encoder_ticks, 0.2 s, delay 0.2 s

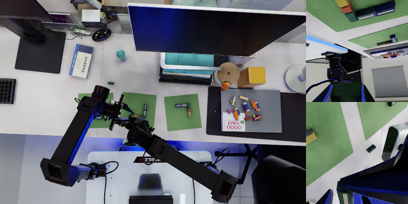R joints 61 99 73 -20 18 -102, 276 78 132, 55 42 -72, 21 76 61, 28. L joints -15 101 77 -63 51 -80, 284 88 128, -22 -76 -60, 92 -37 13, 30. Camera 273 4 958, 9 -3 -100, -1 -100 3
2738,3176,2875,1818,2249,882,28,1876,3199,2920,1333,2631,1143,30

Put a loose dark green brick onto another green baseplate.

2738,3176,2875,1819,2249,882,0,1876,3199,2920,1333,2631,1143,0
